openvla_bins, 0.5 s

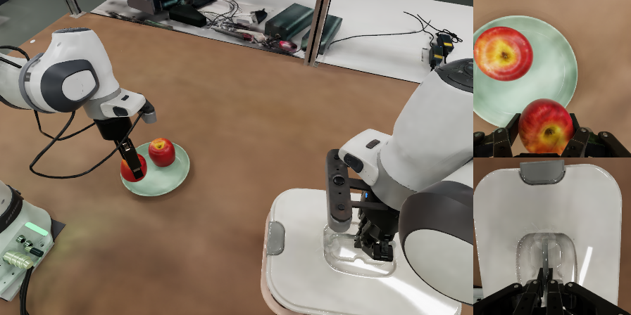R 221 147 536, 1 62 78, 13 -78 61, 8. L -268 29 799, 14 78 60, 52 46 -72, 70. Camera 733, 0 -61 -79

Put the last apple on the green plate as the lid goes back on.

128 129 128 128 128 128 0 127 129 129 128 127 128 84
